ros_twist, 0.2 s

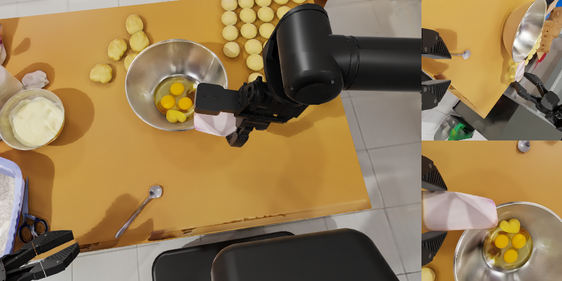R 402 -29 140, 18 19 -97, 97 -22 13, 62. L 185 354 142, 35 -84 -42, -74 -52 42, 33. Camera 133 62 862, 31 -4 -95, -14 -99 0

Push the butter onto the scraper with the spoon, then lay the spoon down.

right_twist: {linear: {x: -0.187, y: -0.060, z: -0.109}, angular: {x: 0.12, y: 0.28, z: -0.05}}
right_gripper: {position: 0.050}
left_twist: {linear: {x: 0.000, y: 0.000, z: 0.000}, angular: {x: 0.00, y: 0.00, z: 0.00}}
left_gripper: {position: 0.034}
